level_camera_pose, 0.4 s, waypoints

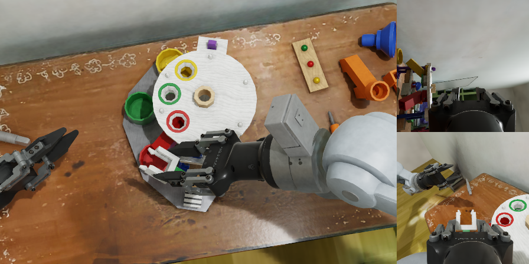R -63 683 111, -81 58 7, 33 36 87, 41. L -198 640 147, 79 -25 57, -21 -97 -14, 34. Camera 864, -2 97 23, 100 2 0
R484671278419558507533536587041 L450660287579475557479403486034

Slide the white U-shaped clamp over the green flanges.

R495659292410536523542563565000
